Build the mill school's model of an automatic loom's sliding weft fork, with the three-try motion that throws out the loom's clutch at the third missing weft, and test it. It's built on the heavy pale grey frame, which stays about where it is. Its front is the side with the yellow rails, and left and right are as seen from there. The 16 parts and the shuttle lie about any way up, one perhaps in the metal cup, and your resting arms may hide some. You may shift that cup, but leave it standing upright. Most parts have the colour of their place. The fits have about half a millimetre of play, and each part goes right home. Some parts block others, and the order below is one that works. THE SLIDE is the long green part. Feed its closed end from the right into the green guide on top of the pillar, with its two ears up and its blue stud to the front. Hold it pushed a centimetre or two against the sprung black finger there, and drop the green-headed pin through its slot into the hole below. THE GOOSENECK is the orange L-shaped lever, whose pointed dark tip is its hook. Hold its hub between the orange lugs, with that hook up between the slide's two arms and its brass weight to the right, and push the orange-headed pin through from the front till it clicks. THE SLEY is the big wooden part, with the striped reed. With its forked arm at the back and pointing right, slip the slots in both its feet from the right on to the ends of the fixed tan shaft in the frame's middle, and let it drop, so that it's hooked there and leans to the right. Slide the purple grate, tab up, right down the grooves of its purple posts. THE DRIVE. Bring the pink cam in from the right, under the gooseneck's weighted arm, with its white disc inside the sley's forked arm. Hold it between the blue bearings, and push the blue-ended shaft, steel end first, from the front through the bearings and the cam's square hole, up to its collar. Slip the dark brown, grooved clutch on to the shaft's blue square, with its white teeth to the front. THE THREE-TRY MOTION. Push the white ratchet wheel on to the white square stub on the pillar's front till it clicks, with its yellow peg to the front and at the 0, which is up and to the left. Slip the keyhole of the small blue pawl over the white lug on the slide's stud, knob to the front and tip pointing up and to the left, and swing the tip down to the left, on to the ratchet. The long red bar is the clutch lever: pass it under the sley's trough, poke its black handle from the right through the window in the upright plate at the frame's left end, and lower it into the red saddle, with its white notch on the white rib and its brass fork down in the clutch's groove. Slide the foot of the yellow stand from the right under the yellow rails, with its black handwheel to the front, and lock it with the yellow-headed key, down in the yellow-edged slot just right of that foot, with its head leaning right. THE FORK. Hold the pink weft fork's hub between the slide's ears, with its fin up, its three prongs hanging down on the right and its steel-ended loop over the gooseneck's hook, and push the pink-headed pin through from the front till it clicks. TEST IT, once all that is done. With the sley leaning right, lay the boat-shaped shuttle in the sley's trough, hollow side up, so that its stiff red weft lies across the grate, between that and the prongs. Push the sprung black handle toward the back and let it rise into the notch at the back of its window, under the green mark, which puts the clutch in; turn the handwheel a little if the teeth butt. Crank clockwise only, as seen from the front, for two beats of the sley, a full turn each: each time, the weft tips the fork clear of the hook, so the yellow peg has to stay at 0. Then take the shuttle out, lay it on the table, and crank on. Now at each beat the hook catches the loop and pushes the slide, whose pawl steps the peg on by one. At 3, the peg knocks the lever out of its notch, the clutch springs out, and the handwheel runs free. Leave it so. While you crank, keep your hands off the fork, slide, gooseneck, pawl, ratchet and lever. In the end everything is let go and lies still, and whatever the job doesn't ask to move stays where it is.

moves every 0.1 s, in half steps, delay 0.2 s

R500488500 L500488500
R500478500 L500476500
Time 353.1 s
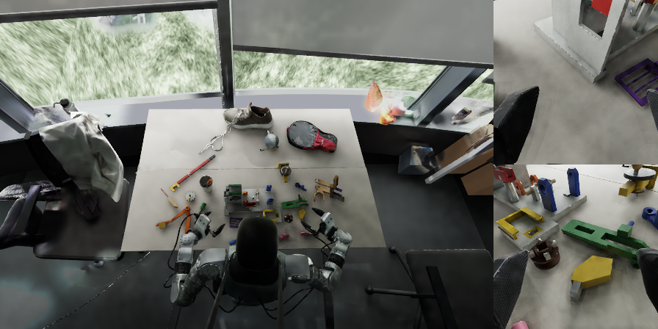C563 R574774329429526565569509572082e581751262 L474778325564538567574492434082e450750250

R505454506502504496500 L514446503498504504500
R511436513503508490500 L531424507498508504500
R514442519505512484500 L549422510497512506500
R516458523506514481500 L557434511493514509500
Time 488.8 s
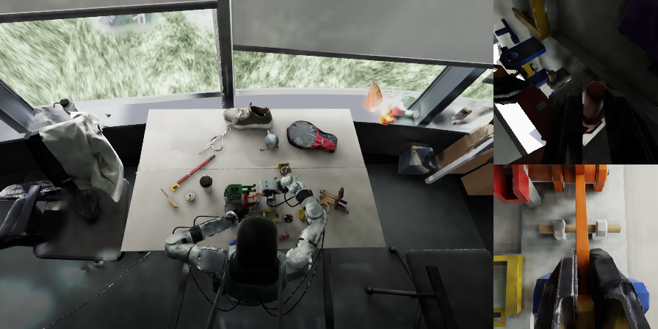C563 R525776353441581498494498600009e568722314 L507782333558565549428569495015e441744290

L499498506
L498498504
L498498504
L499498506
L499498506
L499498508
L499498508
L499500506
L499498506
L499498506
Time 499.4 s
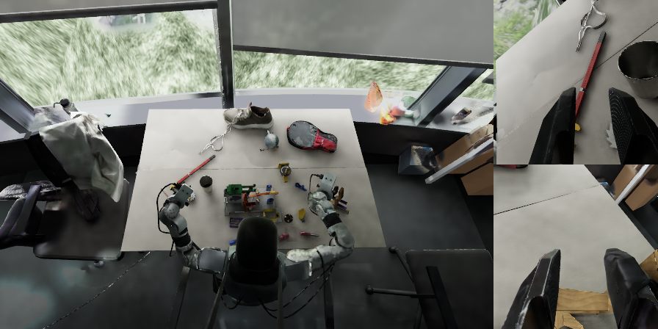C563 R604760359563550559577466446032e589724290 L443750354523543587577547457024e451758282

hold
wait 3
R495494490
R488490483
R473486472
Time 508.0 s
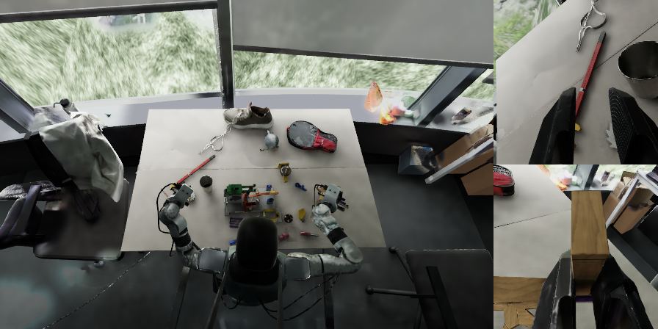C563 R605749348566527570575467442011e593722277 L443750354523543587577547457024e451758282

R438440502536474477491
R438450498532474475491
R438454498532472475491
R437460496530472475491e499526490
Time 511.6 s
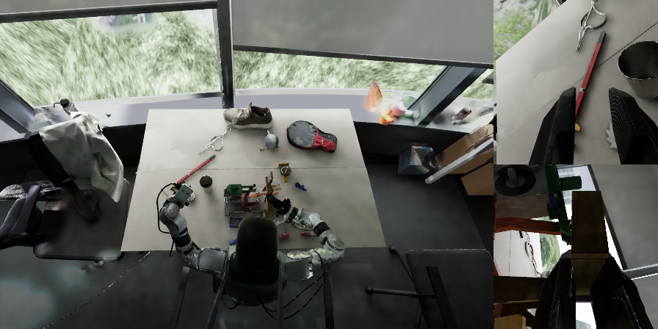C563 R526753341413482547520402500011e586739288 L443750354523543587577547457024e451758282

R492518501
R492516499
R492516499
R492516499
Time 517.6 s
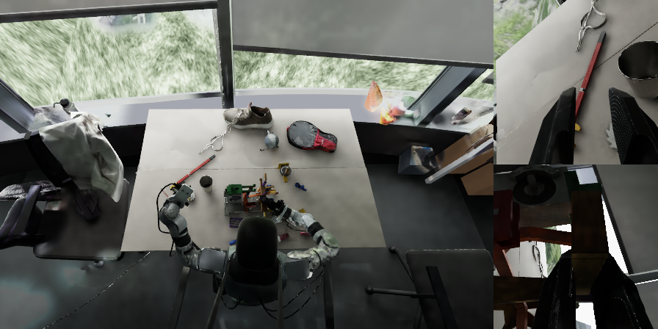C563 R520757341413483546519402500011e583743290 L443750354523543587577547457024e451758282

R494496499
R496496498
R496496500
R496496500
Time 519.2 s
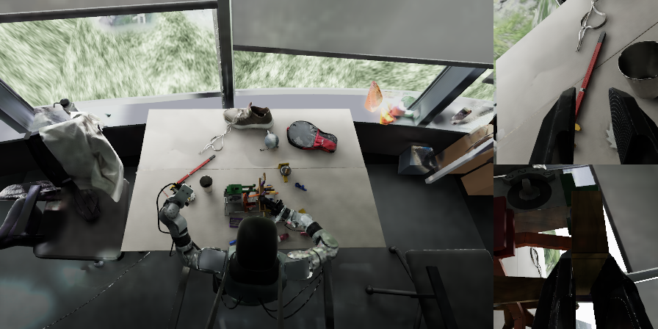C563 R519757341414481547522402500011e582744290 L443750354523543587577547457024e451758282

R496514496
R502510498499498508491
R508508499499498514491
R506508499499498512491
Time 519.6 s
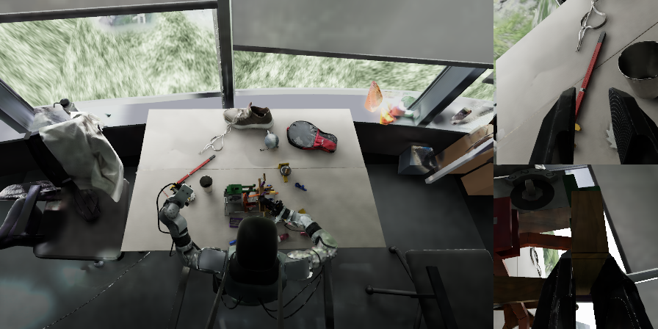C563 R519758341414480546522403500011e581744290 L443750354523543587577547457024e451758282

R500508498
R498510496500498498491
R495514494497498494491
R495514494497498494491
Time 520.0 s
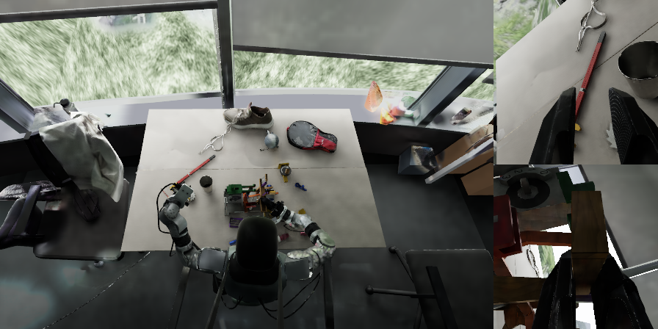C563 R520759341415474547529404500011e580746290 L443750354523543587577547457024e451758282

R495512494498498496491
R497512494
R497512494
R495510494
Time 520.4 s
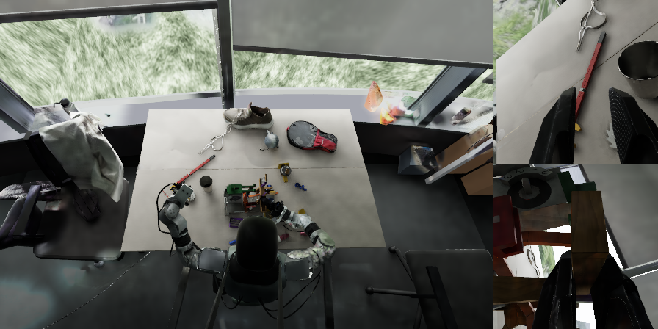C563 R520759341415474547529404500011e580746291 L443750354523543587577547457024e451758282

R497512494
R497510494
R498510496
R498508496
R498506496
R498506496
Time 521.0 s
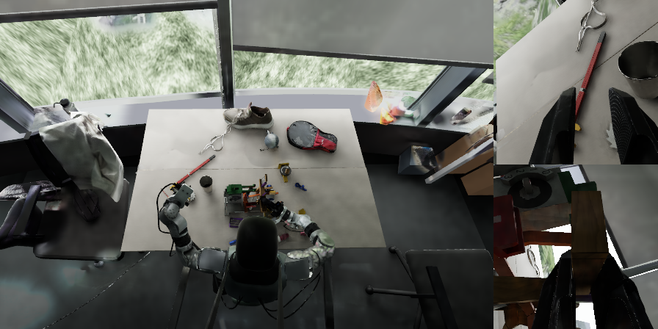C563 R520759341415474547529404500011e580746291 L443750354523543587577547457024e451758282

R498504498
R500500498500500498491
hold
hold
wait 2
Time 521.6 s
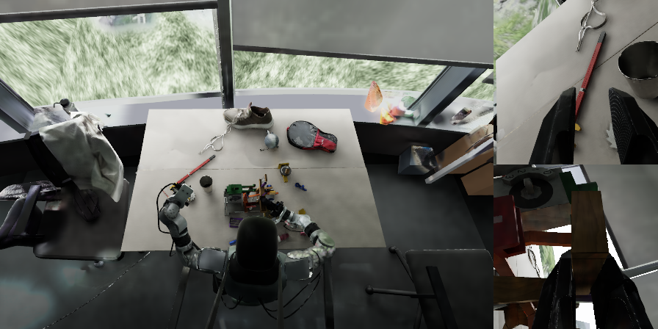C563 R520759341415475547528404500011e580746290 L443750354523543587577547457024e451758282

R500500500500500500516
R500500500500500500516
R502500502500502502512
R507492509504504502500
R507492509
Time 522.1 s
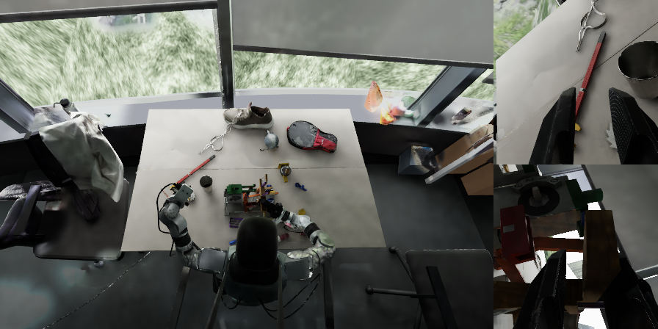C563 R519760339414477545527404503025e580746290 L443750354523543587577547457024e451758282

R505494508
R505496508
R503496506
R502498504
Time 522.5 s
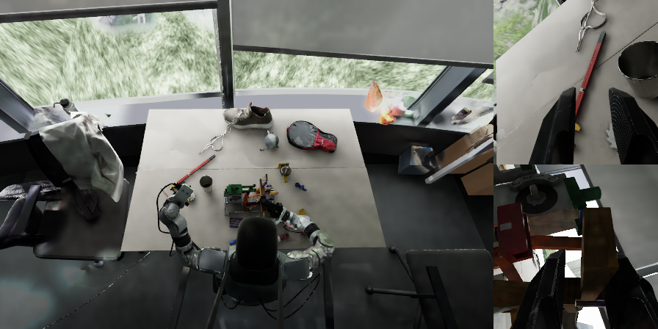C563 R520760340415475546528404501025e580746290 L443750354523543587577547457024e451758282

hold
hold
hold
hold
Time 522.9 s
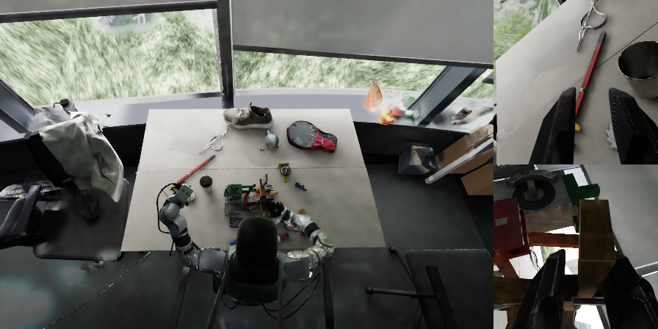C563 R520760341415475546528404500025e580746290 L443750354523543587577547457024e451758282

R509502493 L517496492494508503500
R521506488 L533490483488514505500
R536510481 L554484473481524510507
R546514476 L565486464475528512507
R550502477494494501500 L571492461471530515500e449450497
R551488481490490503500 L573494459471530513500e448442501
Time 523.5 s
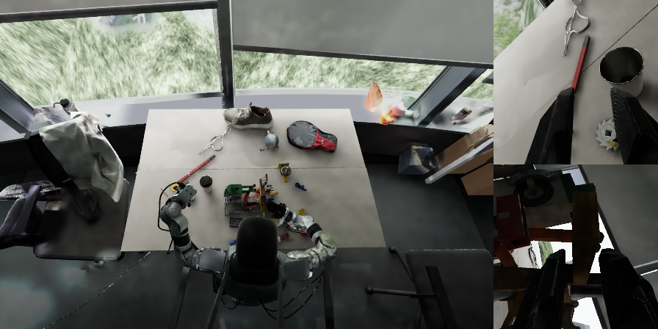C563 R525760338415475546528404499025e582744289 L451747350531552579568546443030e447754282

R545464488486486503500 L577506459469532509500
R540444496482484506500 L573512461470528507500
R526452500485490507500 L550510473478518504500
R532454495487502507500 L540512476480516504500e483464508
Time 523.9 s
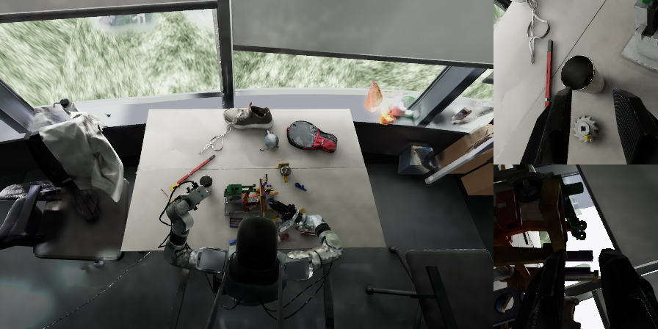C563 R534754337412476540529405506025e586738288 L463746344539567563551541425030e439745283

R541450492487512507500 L538516476480516506500e482462506
R549434491489518511500 L544516474480518506500
R530452497493512511500 L532512481486512501500
R530452497491514511500 L529516483486512503500
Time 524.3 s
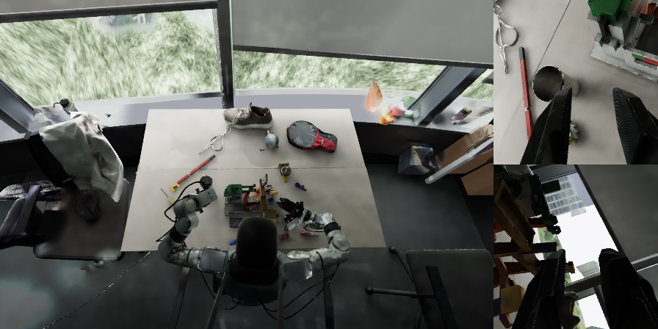C563 R541745336414476546532406512025e590731285 L471748340542576550539535415030e437739286

R540448498489520511500 L532522481484514505500
R552434497487526511500 L542526476481518508500e496468522
R552434501483528516500 L547536470477520510500e501468530
R555436505481530516500 L555546465473522511500
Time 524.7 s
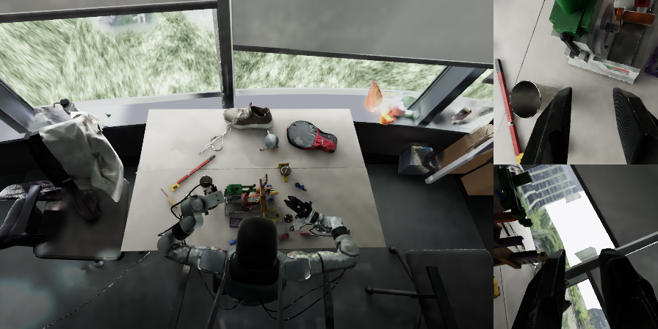C563 R548736335421475556538408513025e593722279 L478751336543581540529529409030e437736290

R545454504483524516500 L544542472478516506500
R543466506479522514500 L540546472479516508500
R545472508475524514500 L546552472479518510500
R545478508477524512500 L542546476481518508500
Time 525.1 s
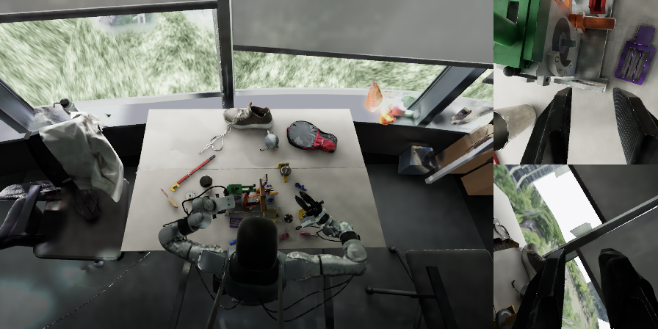C563 R556726336432475569546413515025e593711274 L487757331543587523515519403030e439733297

R543488508477522512500 L540554474479516510500
R543494510473522513500 L540558476481516510500
R541496510475522510500 L539552482485514509500
R543504512473522511500 L535556487487512509500
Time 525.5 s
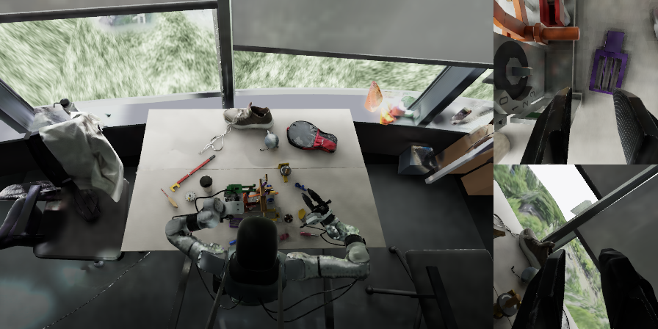C563 R563721337442481579554418520025e591704271 L496766325540591506500507400030e444735303

R543514514471522511500 L539560488487512509500
R541514512475520508500 L533554491491510507500
R543524514471522509500 L518530500496504504500e517502514
R550536518467526507500 L505510510e505494508
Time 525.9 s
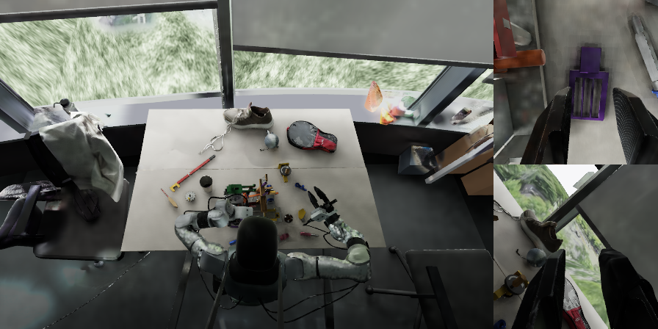C563 R568722339452490587561425525025e590700270 L502777321535593493491496400030e449738307

R556548519461530508500 L504500504
R556554519461530508500 L505498506
R556560519460532506500 L505496506
R556566519460530506500 L505496506
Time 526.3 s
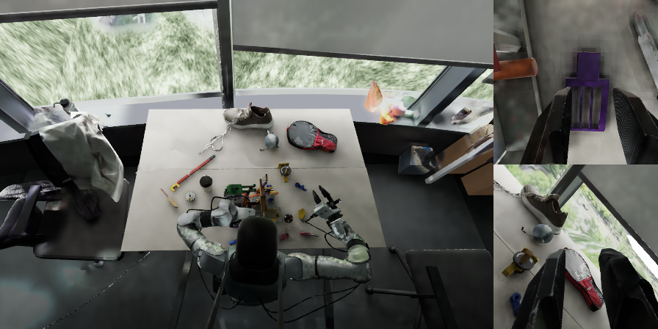C563 R575728342465507593569434531025e589698269 L503778322534594493490496401030e451738308

R552570515460528504500 L503496506
R547564512466526503500 L503496506
R539558508472522503500 L502498504
R533548505476518502500
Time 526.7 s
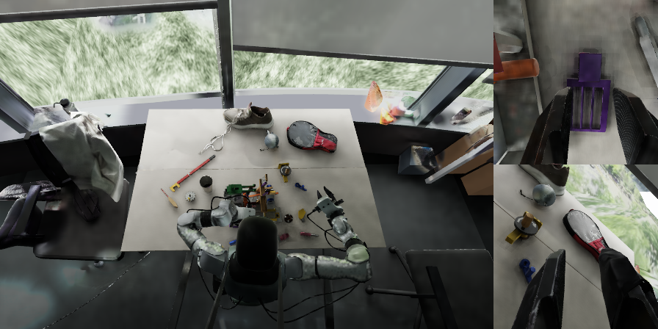C563 R583739346479526594576443533025e589699270 L503778322534594494491497400030e451738308

R528540503480514500500
R526532504484512499500
R522526502488510499500
R522520502492508499500
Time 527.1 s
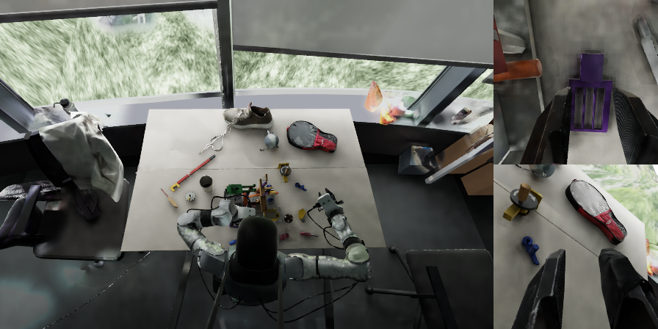C563 R586745347485536592579448533025e590701270 L503778322534594494491497400030e451738308

R520516502492508499500
R520516502492508499500
R518516502492508499500
R516514503494506499500 Le496490504
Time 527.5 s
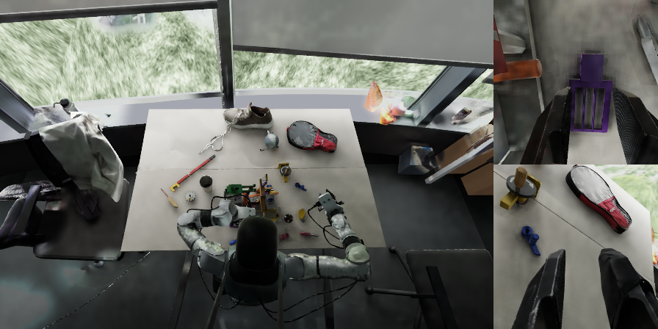C563 R588749347488541591581451533025e591702271 L503778322534594494491497400030e451738308

R514506501 Le496490504
R512502501 L498502496
R510500501
R512500499
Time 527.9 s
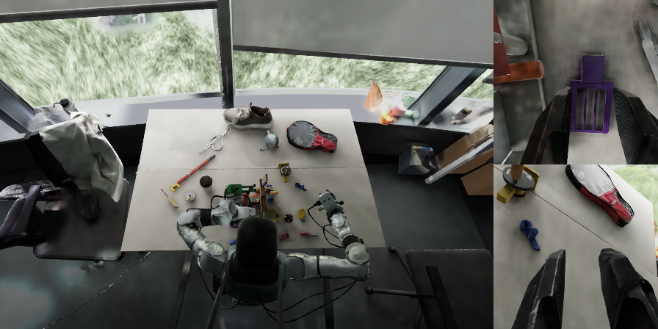C563 R589751347490543590582452533025e591703271 L503778322535594494491497400030e451737309

R510500499
R508500499
R506502499
R504502500
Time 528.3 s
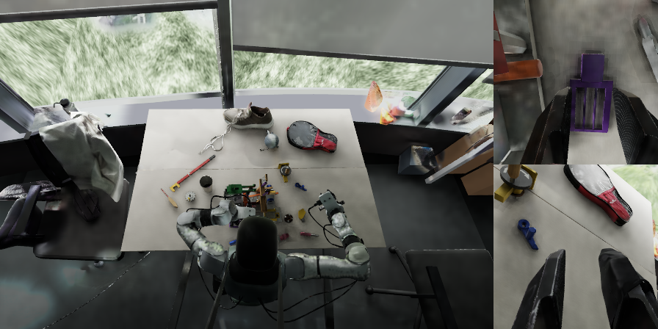C563 R589751348490543590581452532025e591703271 L503778322534594494491497400030e451737309

hold
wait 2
L506512499
L510524499
L510524501
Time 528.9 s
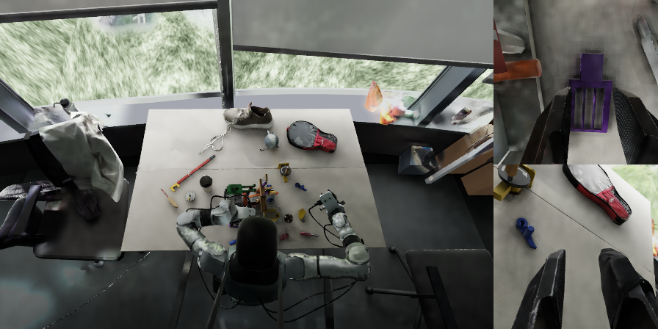C563 R590751348491544590581451532025e591703271 L503778322534594494491497400030e451738309

L508522503
L507520505
L508520503
L506516503
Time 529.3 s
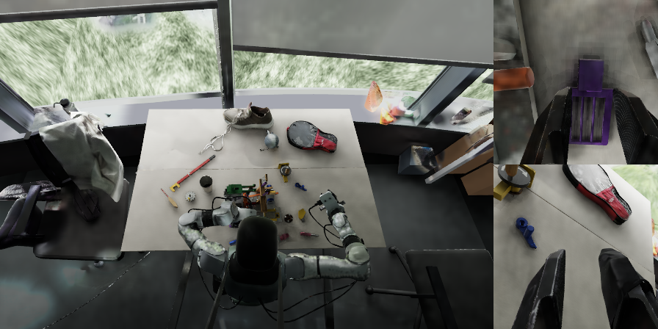C563 R590751348491544590581451532025e591703271 L505783322534594493491496401030e452740308

L506512501
L506512501
L506514501
L506512503
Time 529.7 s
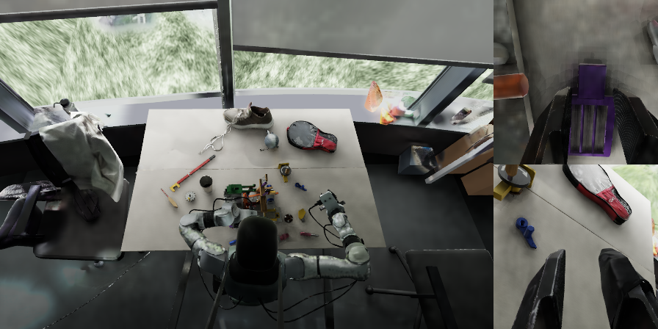C563 R590751348491544590581451532025e591703271 L505785322534594493491496400030e453741308

L504508504
L502502502
L502500502
hold
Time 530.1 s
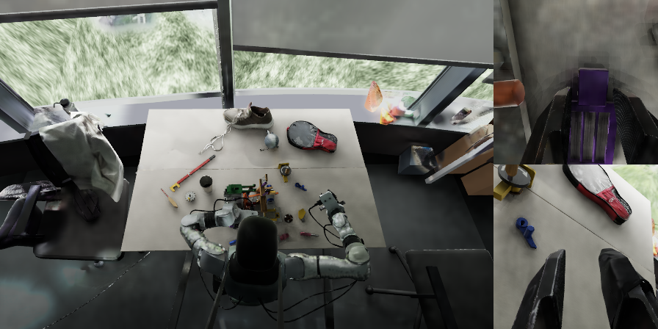C563 R590751348491544590581451532025e591703271 L506787322534594493491496400030e453742308

L502500504504500500500
L503500506504500502500
hold
hold
L500498502502500500469
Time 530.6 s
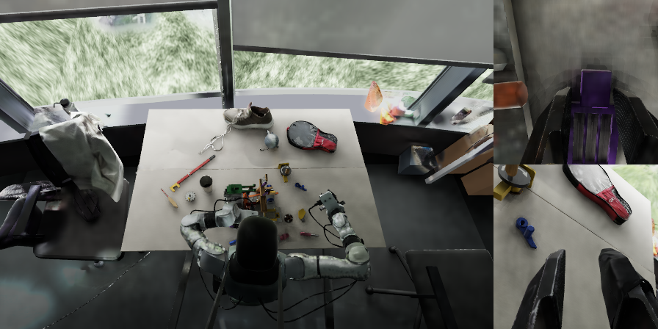C563 R590751348491544590581451532025e591703271 L506787322534594494491497400030e454742308

L500498504502500500469
L500498502502500500480
L500498502502500500480
L500498502502500500480
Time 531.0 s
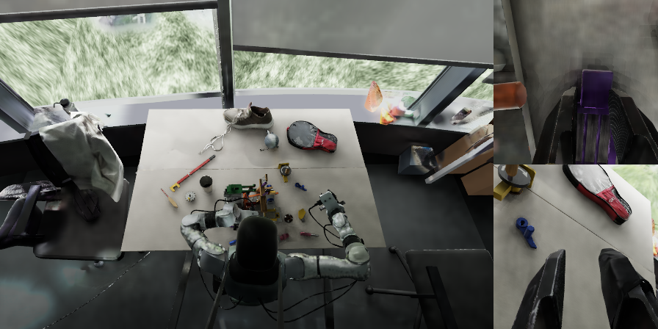C563 R590751348491544590581451532025e591703271 L506787322534594495491498400021e454742308

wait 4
R488494497503492494500 L500488500
R476490496507484489500 L500474500
R459482496510472483500 L502450496
R451476492514466481500 L503434492496500498490
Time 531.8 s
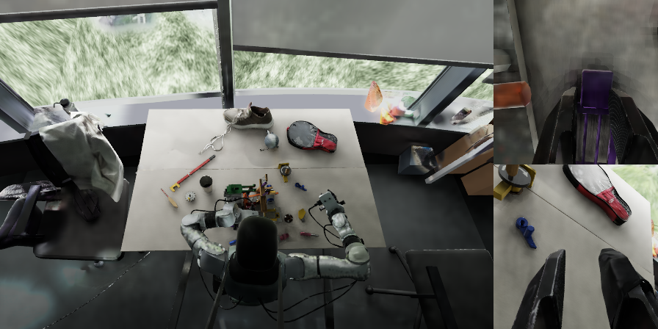C563 R588750348489542590579449534025e591703271 L506785323534594498491501400021e454741309

R449476493514464479500 L505424493493500495490
R449478491512466481500 L506422497493498491490
R461484493509474483500 L504436500493498491490
R463480495511476485500 L507436507495498486490
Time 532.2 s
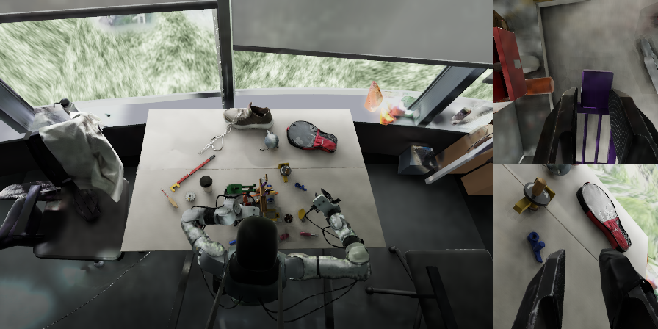C563 R580747346475538589564437544025e591702271 L508772324537593498491501400021e455736312

R462478497511476485500 L512432517494498482490
R459478496513474485500 L514426523494496478490
R459478496513474485500 L518424526494496474490
R461478495513472485500 L519424530493496472490
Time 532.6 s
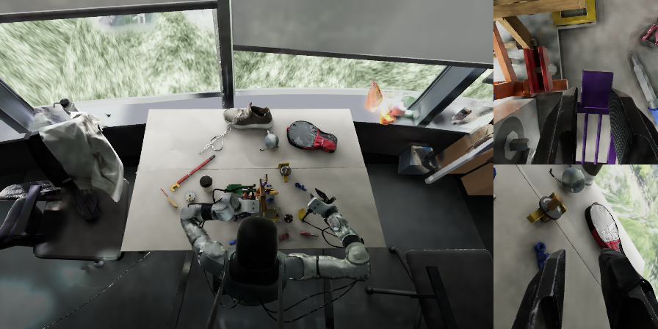C563 R574744346466535587551429549025e590701271 L509759327545589498493501400021e454730314

R461478495511472485500 L519424534493496470490e492466503
R474484496507482491500 L512450523494498480490e492472501
R476486496507484491500 L514450519494498478490
R470482497509480489500 L518442522494498476490
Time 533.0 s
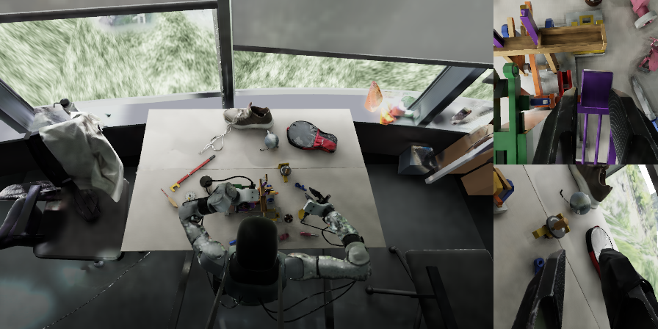C563 R568741345456533583538423551025e590701271 L511747333558582497495500400021e454726315

R461478495513474485500 L519424534495496472490
R472484497507482491500 L514448521496498480490
R471486495507482491500 L514448519494500480490
R467484495509478491500 L514438521494500478490
